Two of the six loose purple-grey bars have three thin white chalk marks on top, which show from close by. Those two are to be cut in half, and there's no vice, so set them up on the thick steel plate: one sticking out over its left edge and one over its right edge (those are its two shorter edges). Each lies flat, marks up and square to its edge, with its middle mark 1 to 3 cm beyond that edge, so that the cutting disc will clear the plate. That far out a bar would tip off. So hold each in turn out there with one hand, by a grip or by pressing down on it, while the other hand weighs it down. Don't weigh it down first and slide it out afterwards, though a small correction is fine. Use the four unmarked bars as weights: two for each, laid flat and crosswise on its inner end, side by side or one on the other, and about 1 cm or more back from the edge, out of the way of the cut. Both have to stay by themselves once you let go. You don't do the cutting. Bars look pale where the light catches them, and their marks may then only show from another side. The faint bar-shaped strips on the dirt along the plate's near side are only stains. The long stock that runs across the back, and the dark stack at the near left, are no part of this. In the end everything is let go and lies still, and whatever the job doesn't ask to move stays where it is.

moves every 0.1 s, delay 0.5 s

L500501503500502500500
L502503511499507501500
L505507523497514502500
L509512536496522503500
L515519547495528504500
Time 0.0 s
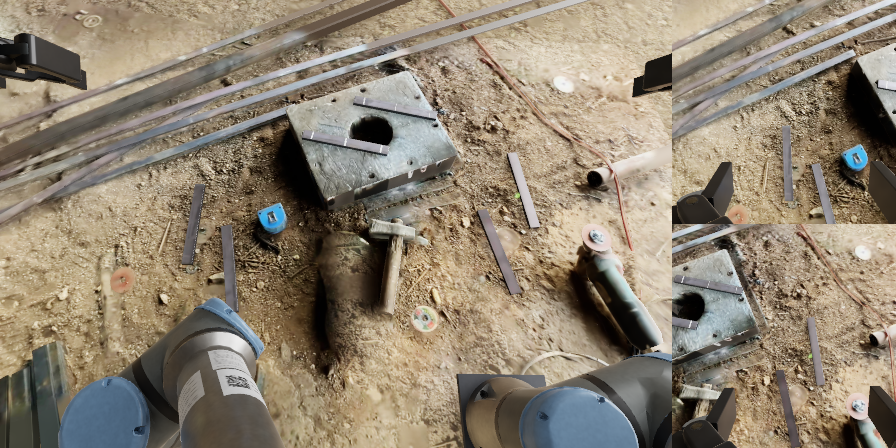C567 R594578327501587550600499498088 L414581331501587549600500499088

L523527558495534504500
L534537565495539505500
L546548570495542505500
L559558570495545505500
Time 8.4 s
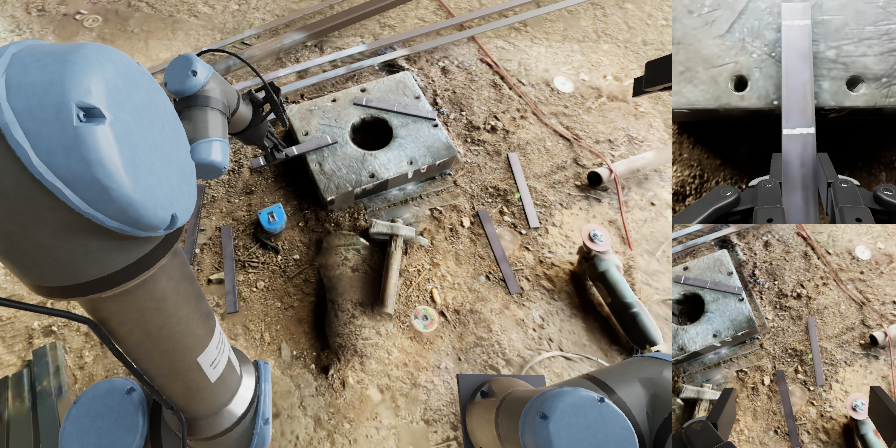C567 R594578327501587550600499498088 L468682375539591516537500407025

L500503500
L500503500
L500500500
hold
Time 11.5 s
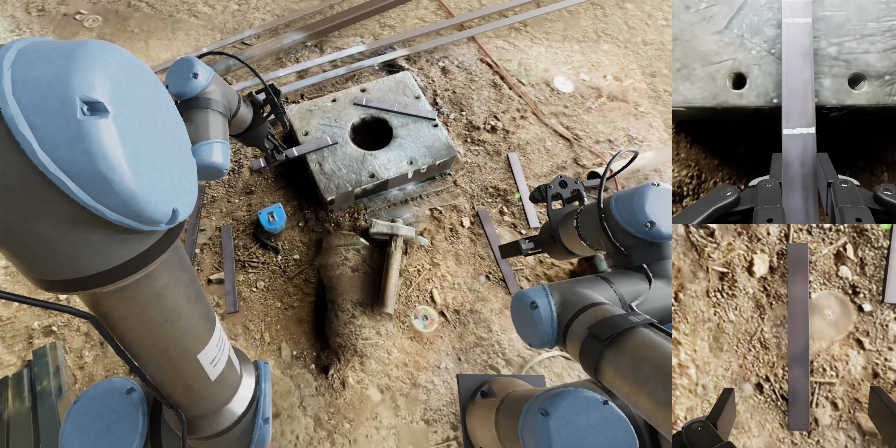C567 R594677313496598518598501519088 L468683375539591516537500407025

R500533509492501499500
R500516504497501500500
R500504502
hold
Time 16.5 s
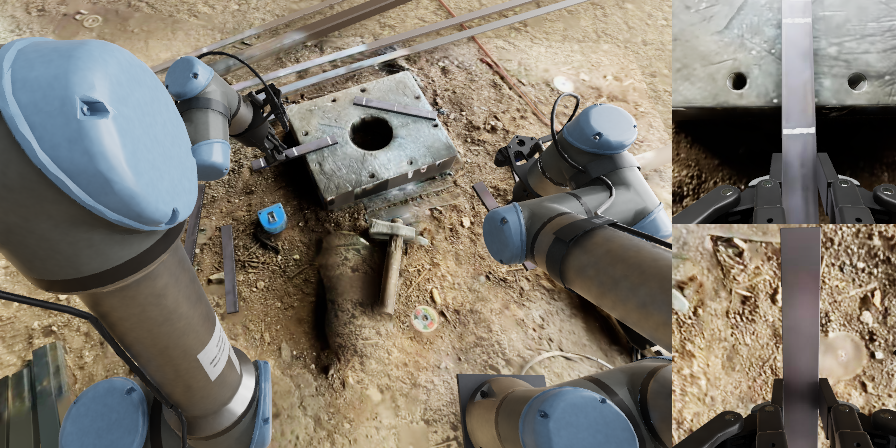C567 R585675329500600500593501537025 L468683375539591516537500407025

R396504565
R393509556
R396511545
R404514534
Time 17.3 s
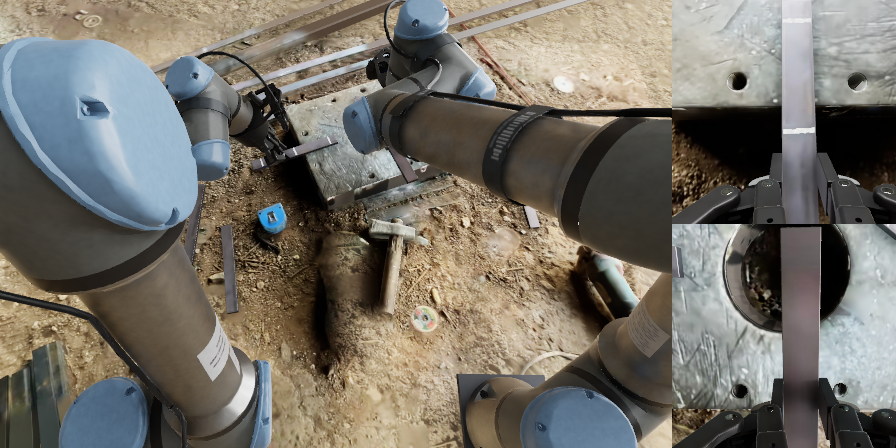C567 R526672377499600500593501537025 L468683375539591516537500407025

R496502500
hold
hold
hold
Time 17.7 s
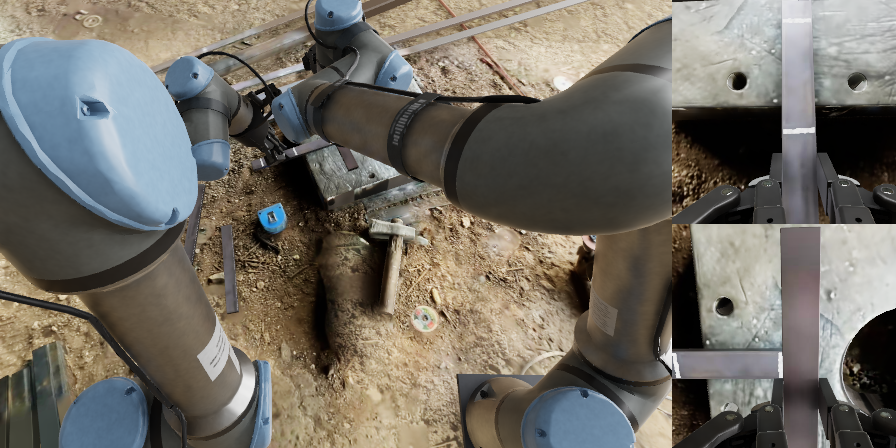C567 R497676385499600500593501537025 L468683375539591516537500407025

R500502500
R500503501
R500503501
R499503501
R499502501
R500503501
R500503501
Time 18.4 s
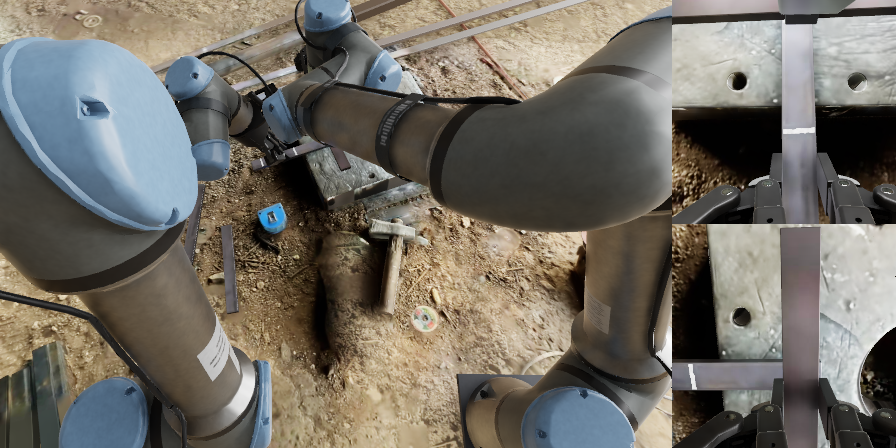C567 R495677386500600499593501537025 L468683375539591516537500407025

R500503501
R500503501
R500503501
R500503501
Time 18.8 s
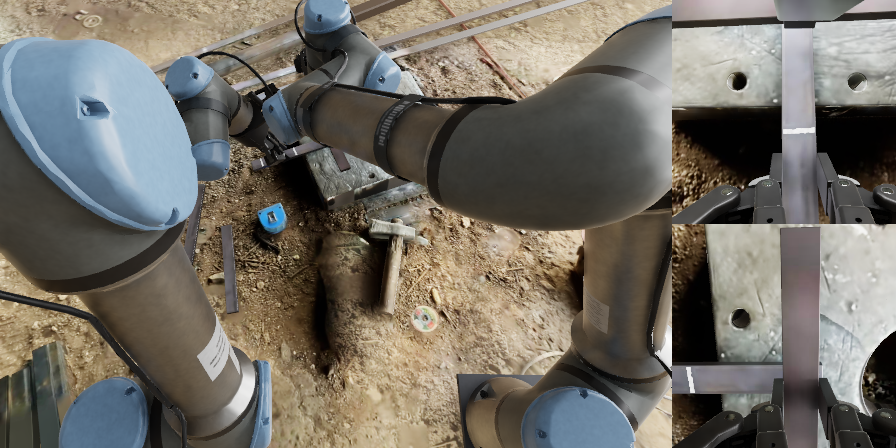C567 R495678386500600499593501537025 L468683375539591516537500407025

R500503501
R500503501
hold
hold
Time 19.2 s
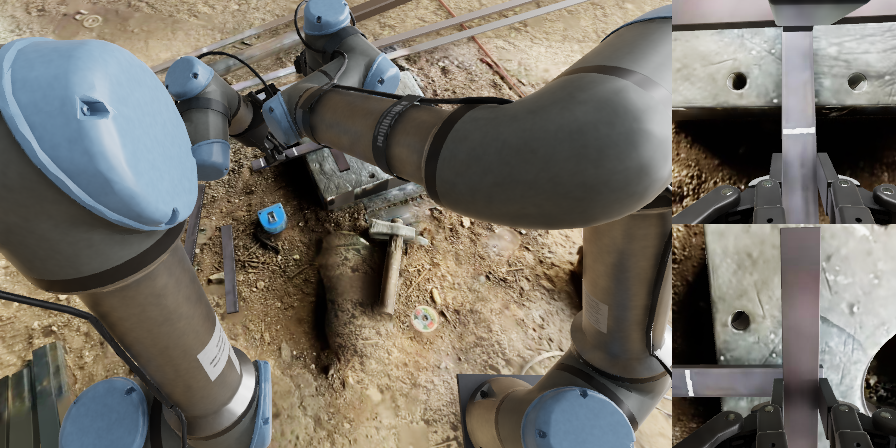C567 R495679386500600499593501537025 L468683375539591516537500407025

R500502500
R500503500
R501504500
R501504500
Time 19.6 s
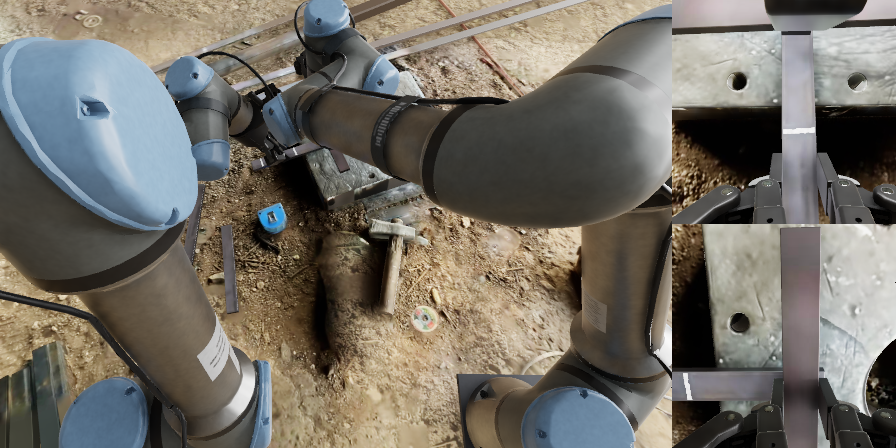C567 R494680386500600499593501537025 L468683375539591516537500407025

R501504500
R500503500
R500503499
R501502499
R501503499
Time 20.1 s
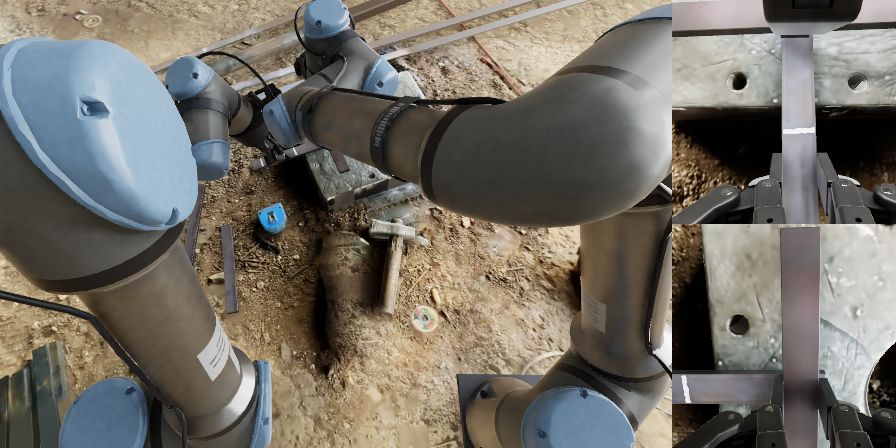C567 R494681387500600499593501537025 L468683375539591516537500407025

R500500500
hold
hold
hold
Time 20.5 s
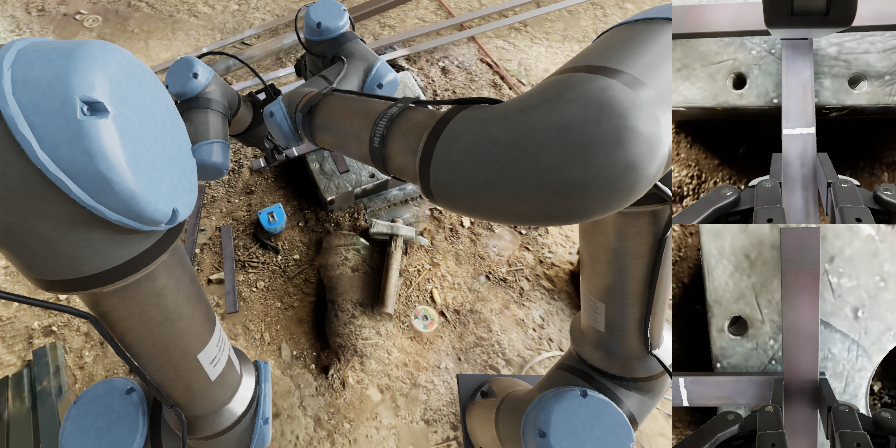C567 R494682387500600499593501537025 L468683375539591516537500407025

hold
R500500500500500500521
R500500500500500500521
R500500500500500500521
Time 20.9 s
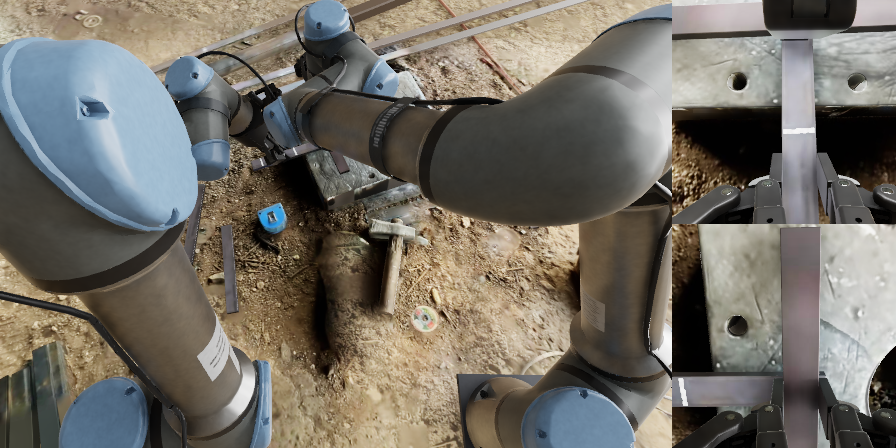C567 R494682387500600499593501537025 L468683375539591516537500407025

R500499500500500500513
R500493500
R500486500
R506477503505506502500
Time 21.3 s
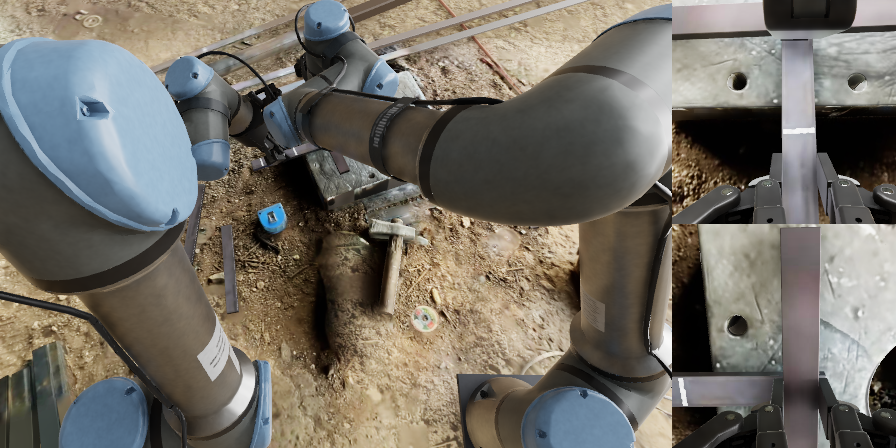C567 R494682387500600499593501537029 L468683375539591516537500407025

R513473506510512503500
R512481505508511503500
R505492502503505501500
hold
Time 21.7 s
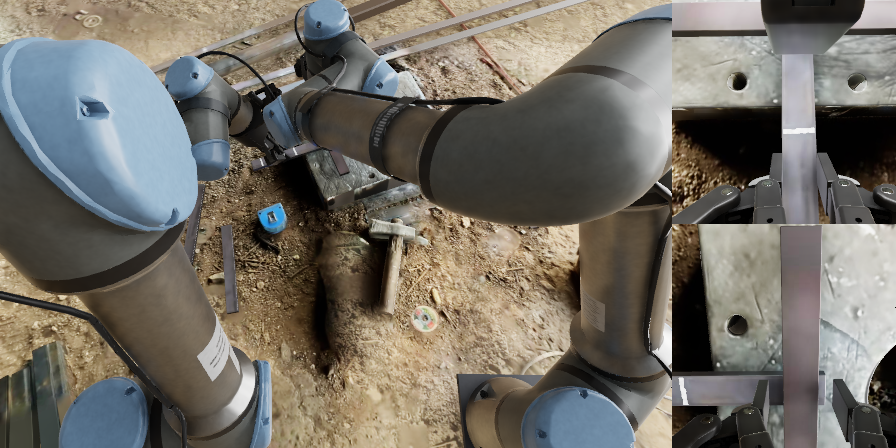C567 R494680387500600499593500537046 L468683375539591516537500407025

hold
hold
R511500502
R541501506501501501500
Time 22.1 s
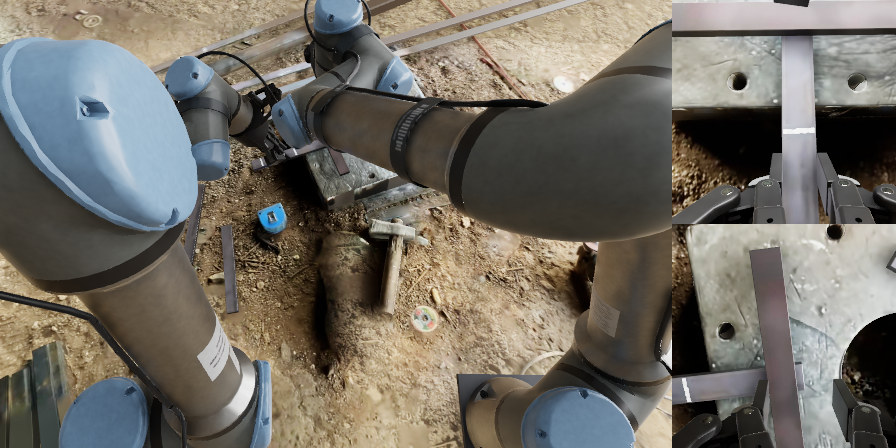C567 R498674388497600508596500526046 L468683375539591516537500407025

R584501509502503502500
R623500506503505503500
R650501494504506502500
R602501492503504501500
R607501479504504501500
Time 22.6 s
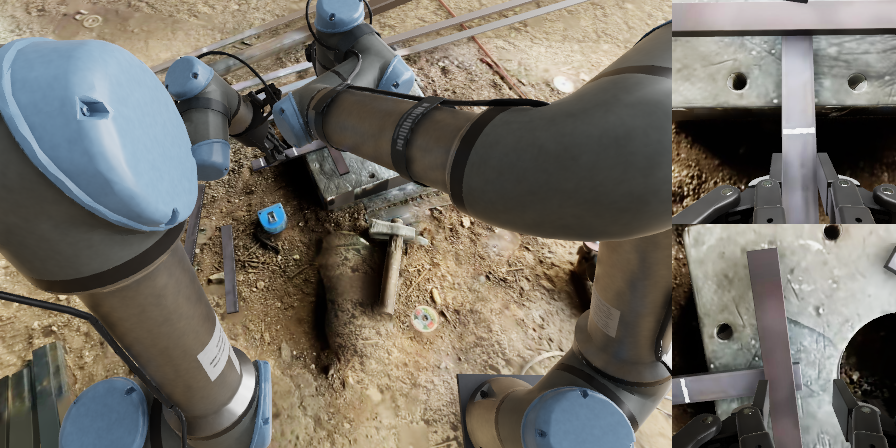C567 R500674389498600508597500526046 L468683375539591516537500407025

R619502464504505501500
R607502466503505501500
R593501458504505501500
R592503447505505500500
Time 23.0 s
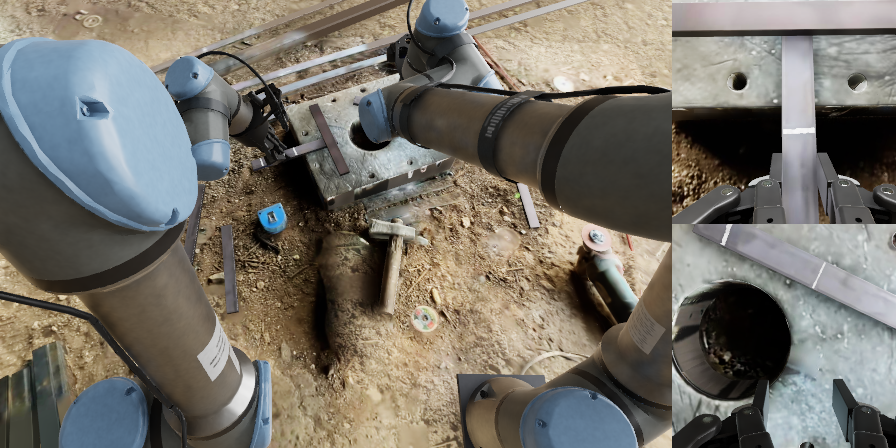C567 R543675389496599511598502520046 L468683375539591516537500407025

R612504427505506499500
R578503439504504499500
R546501459503503499500
R519500481
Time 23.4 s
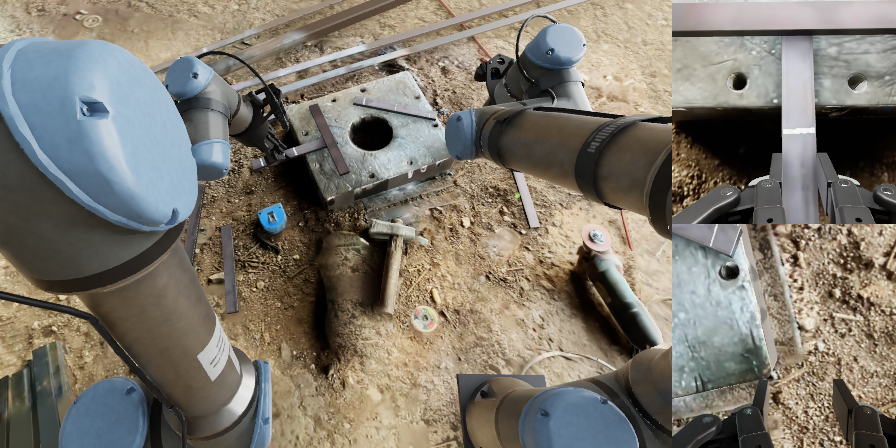C567 R580676378496599516599502515046 L468683375539591516537500407025

R504499496
hold
hold
hold
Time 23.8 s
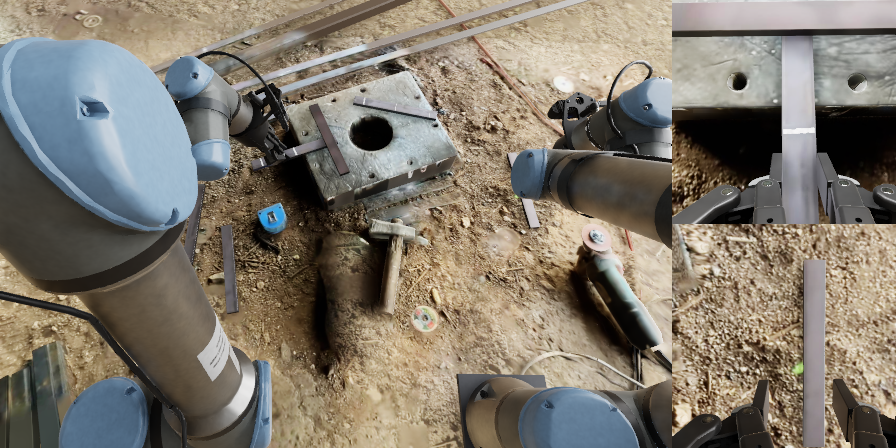C567 R613677356498598521600501509046 L468683375539591516537500407025

R501511507496500500500
R502538521487500500500
R502565531479500499500
R500563527480500498500
R499535512489500499500
R499510503497500500500
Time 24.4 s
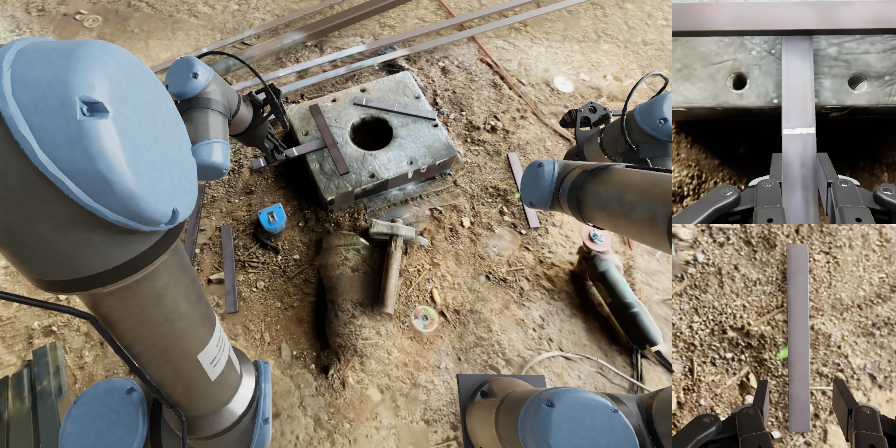C567 R616678354498598522600500508046 L468683375539591516537500407025

hold
hold
hold
hold
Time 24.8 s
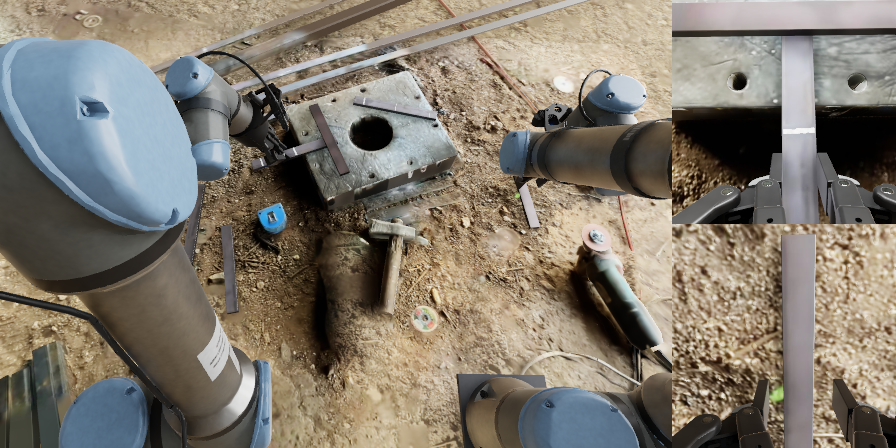C567 R616696363500600501600500508046 L468683375539591516537500407025

R500505500500500500492
R500509500500500500492
R500510500500500500492
R500508499
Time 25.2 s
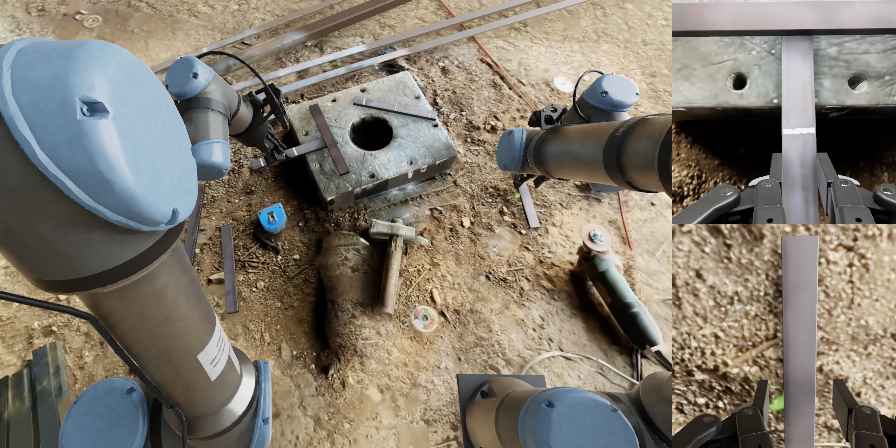C567 R616698363499600500600501508046 L468683375539591516537500407025

R500506499
R500505499
R500502500500500500462
R500501500500500500462
R500500500500500500464
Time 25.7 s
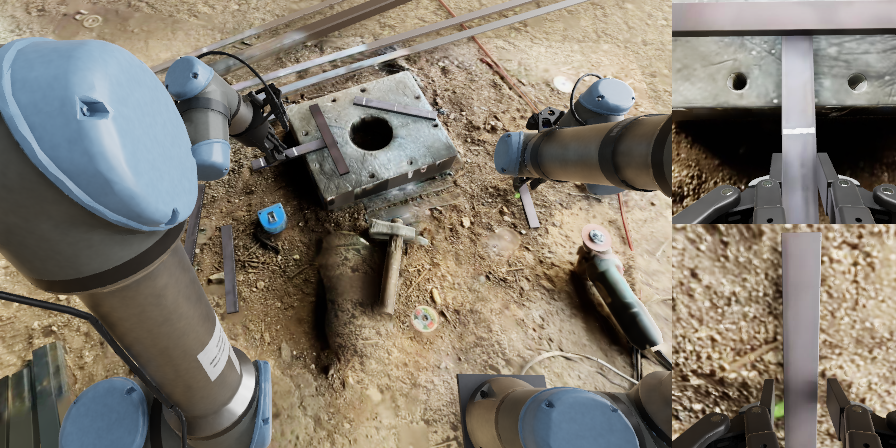C567 R616700363499600500600501508038 L468683375539591516537500407025

R500500500500500500475
R500500500500500500475
R500500500500500500475
hold
